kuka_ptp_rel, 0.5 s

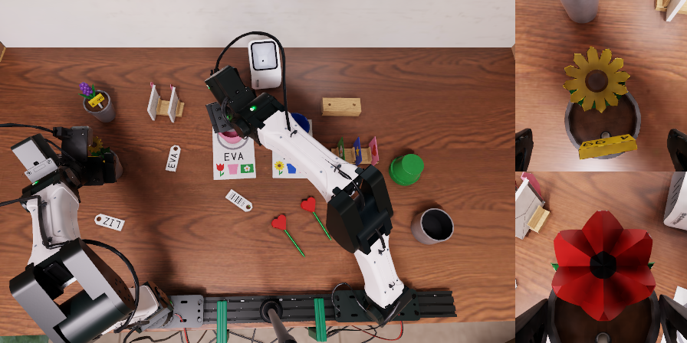R joints 39 129 115 -42 10 16, 462 87 156, 53 21 -82, 35 -94 -1, 72. L joints 34 90 54 -24 19 28, 343 415 120, 57 1 -82, 1 -100 0, 91. Camera 32 51 926, 33 -3 -94, -2 -100 3

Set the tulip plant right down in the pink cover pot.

R: PTP_REL {A1 0.05, A2 2.15, A3 -4.53, A4 5.19, A5 0.01, A6 0.37}
R: GRIP(30.5)
L: GRIP(91.8)
